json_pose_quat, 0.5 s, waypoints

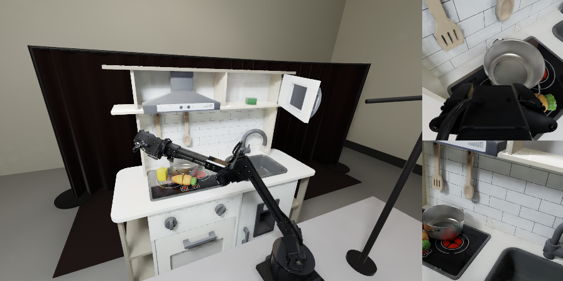R 384 243 99, 55 -44 -71, -63 -77 0, 51. Camera -197 337 396, 84 -40 -37, -42 -91 3
{"arm": {"position": [0.384, 0.243, 0.099], "rotation": [0.126, 0.871, -0.311, 0.359], "gripper": 0.051}}

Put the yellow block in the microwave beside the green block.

{"arm": {"position": [0.392, 0.261, 0.083], "rotation": [0.125, 0.872, -0.319, 0.350], "gripper": 0.052}}
